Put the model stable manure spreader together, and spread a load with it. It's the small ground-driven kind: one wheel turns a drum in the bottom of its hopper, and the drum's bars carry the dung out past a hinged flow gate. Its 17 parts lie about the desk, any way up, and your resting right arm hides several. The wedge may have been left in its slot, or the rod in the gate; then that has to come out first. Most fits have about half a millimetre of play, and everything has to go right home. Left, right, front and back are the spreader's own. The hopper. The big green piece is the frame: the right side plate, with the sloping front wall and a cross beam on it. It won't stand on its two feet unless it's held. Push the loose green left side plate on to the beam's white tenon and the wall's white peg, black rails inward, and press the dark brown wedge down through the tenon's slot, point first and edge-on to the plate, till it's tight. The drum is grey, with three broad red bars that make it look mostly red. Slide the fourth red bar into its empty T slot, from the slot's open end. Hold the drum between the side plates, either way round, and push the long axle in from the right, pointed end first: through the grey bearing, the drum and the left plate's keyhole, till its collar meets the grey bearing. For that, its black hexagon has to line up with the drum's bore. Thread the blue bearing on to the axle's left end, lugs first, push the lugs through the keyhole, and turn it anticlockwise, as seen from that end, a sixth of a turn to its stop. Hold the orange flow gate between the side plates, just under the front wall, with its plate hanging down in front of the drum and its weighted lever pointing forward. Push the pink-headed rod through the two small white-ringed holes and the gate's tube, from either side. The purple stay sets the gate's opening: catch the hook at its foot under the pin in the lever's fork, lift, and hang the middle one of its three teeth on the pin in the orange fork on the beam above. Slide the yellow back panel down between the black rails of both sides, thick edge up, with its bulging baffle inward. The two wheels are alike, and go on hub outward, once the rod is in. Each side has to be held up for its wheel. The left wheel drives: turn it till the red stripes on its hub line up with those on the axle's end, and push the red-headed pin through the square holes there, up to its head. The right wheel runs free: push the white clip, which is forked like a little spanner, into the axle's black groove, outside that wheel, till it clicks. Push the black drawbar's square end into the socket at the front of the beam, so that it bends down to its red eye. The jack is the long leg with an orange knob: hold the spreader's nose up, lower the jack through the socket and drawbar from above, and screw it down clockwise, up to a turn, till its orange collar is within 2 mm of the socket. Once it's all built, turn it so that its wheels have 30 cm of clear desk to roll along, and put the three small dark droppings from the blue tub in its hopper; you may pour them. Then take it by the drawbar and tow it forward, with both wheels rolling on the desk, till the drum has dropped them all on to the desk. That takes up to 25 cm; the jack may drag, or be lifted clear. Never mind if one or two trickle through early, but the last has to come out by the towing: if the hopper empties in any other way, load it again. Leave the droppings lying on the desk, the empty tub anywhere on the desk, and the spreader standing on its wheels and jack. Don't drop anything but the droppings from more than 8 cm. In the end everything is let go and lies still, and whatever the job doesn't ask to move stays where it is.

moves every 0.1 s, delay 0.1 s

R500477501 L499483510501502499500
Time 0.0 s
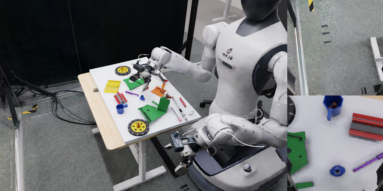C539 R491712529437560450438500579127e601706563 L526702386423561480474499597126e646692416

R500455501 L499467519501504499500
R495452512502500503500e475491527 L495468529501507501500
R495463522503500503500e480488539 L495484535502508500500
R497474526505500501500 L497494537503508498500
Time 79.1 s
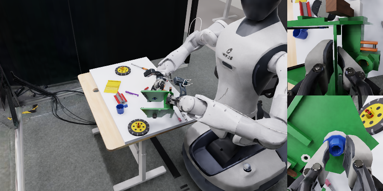C539 R519710504467513406432566533020e595674611 L536700488461548579588544517004e624665391

R500500499500493516490
R501500499500493516490
R501500501500494512490
R500499502500496509490
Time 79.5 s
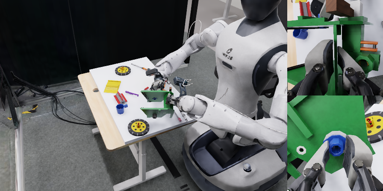C539 R519710504475507403416548525019e594678609 L536700488461548579588544517004e624665391

R500500502500498505490
hold
hold
hold
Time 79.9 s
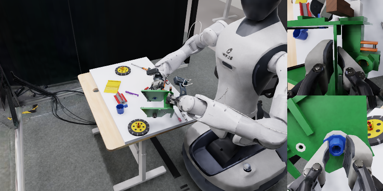C539 R519709504477505403412542523019e594679608 L536699488461548579588544517004e624665391

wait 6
R500501500500500500514
R500500500500500500508
R500499500500500500505
R500498499
R500498499
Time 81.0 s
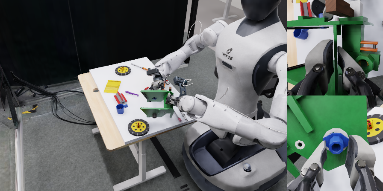C539 R519710504478506403412542523027e594679608 L536699488461548579588544517004e624665391

R500498499
R500498499
R500498499
R500498499
R500498499
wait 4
R502499515
R505498530
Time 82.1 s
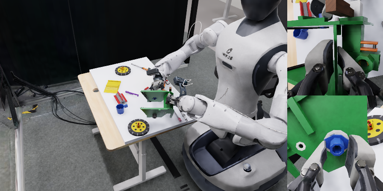C539 R520709505478505403412542522027e595678608 L536700488461548579588544517004e624665391

R504501527
R492503525506504500500
R481502528510507500500e497473516
R482500524509506501500e496475513
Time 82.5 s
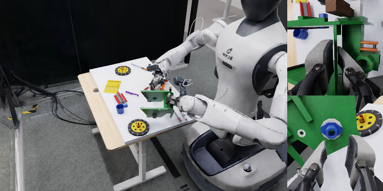C539 R517709517472511405414541530027e596671614 L536700488461548579588544517004e624665391

R483501523509506501500
R479502526510508500500
R479501524510508501500
R479500524510508501500
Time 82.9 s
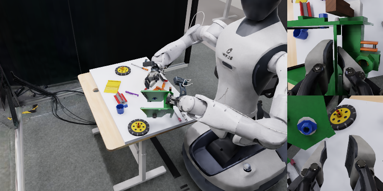C539 R510710526464522409417536542027e596664617 L536700488461548579588544517004e624665391

R477500526511508501500
R478499524510507501500
R478499524510507501500
R476500526511508501500
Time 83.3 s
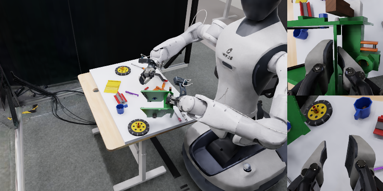C539 R501710536454534418422528556027e597661619 L536700488461548579588544517004e624665391

R478499524509508501500
R488499513505504501500e502503499 L495496509497493499498
R497501505 L490492518493486498498
L491485528493486498498
